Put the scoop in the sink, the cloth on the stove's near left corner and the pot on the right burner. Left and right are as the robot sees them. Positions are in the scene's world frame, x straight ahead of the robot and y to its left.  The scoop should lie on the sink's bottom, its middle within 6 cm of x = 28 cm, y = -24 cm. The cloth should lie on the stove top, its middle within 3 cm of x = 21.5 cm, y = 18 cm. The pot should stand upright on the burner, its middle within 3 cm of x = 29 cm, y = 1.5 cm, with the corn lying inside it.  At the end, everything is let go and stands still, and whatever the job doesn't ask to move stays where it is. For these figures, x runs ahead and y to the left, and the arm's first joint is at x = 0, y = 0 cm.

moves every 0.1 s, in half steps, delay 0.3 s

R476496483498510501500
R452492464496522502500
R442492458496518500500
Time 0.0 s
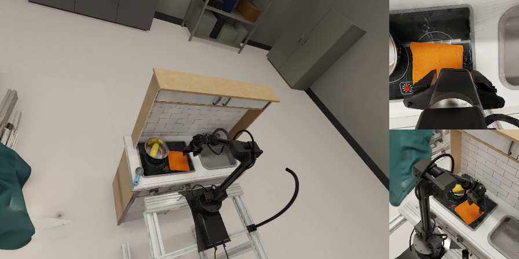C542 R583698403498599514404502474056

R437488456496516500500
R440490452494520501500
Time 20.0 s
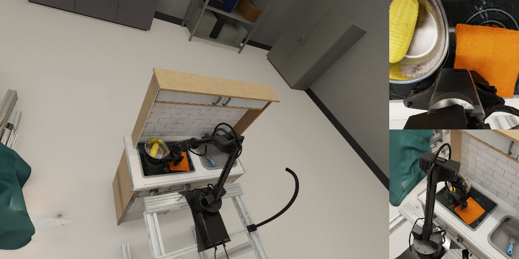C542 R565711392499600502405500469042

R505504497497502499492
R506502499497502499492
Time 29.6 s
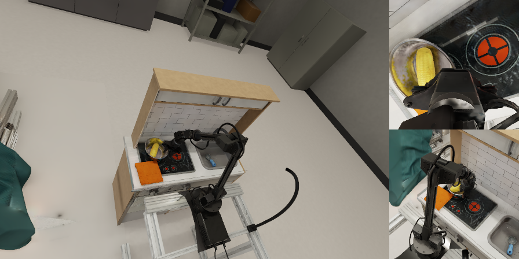C542 R557704402481598504403481513029

R496510497
R498504496
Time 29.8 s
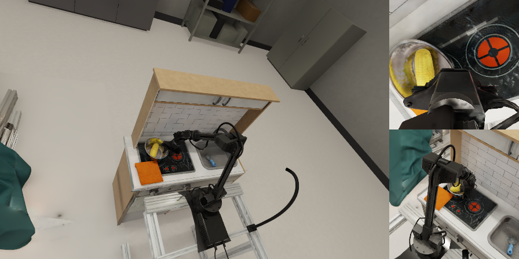C542 R557705402481598504403481514029

R499500498
hold
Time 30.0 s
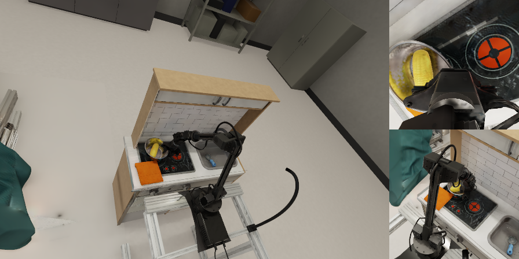C542 R557707402482598504403481514029

hold
hold
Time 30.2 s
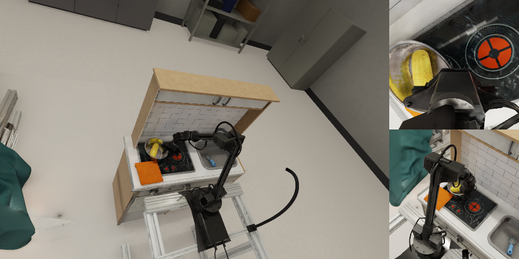C542 R557707402482598504403481514029

hold
R499500498500500500471
R499500498500500500471
R499500498500500500485
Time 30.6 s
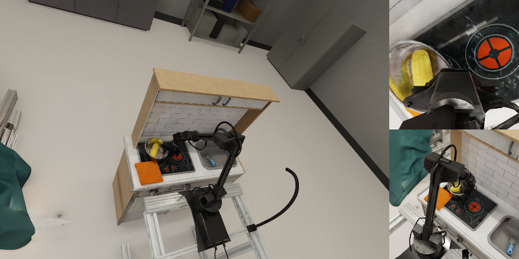C542 R557707402482598504403481514029

R499500498500500500494
R500498500500500500494
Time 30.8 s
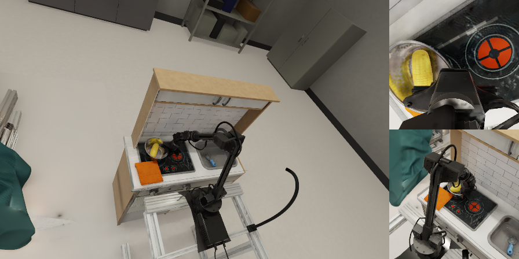C542 R557707402481598504403481513011

R500500500500500500494
hold
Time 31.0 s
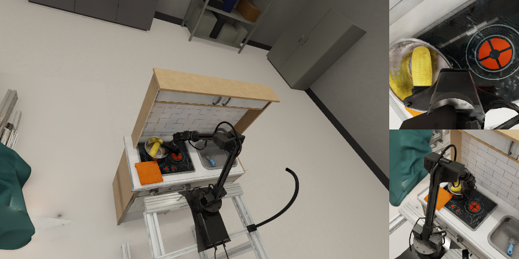C542 R557707402481598504403481513007

hold
hold
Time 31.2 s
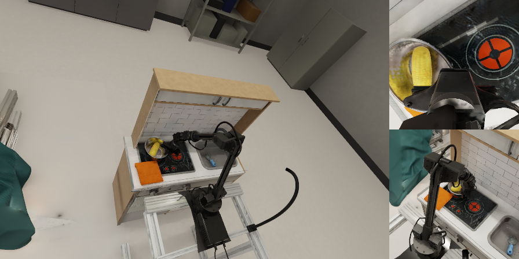C542 R557707402481598504403481513007

hold
R507484501
R513466503
R537466506
R561466514
R547478512
R551490507
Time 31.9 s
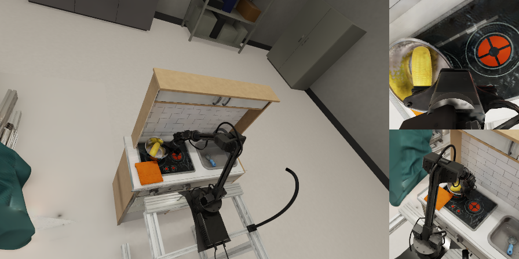C542 R557705402481598503403481513007

R564496507
R552496505
